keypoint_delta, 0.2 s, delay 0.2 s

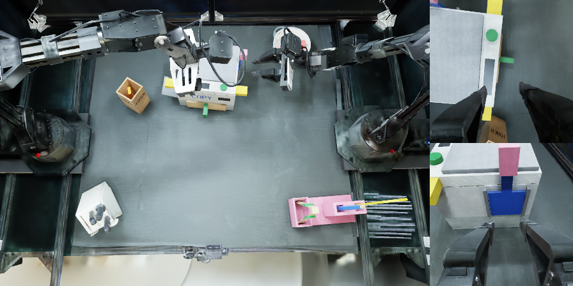R 121 813 443, -92 37 10, 11 0 99, 30. L -46 699 347, 29 96 2, 6 0 -100, 39. Camera 906, 0 97 25, 100 0 0

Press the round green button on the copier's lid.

R500500500500500496501500505 L494491501503500495503500504
